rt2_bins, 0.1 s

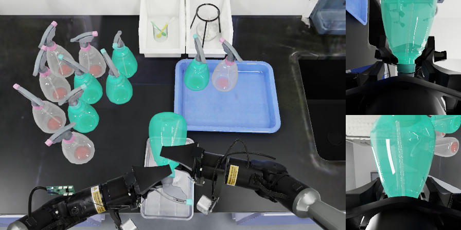R 194 11 259, 24 97 -9, 1 -9 -100, 64. L 154 16 254, 34 -94 -2, 1 -2 100, 64. Camera 5 5 860, 44 -1 -90, 0 -100 1

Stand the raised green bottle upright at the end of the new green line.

0 128 128 128 128 128 128 187 128 127 128 128 130 127 77
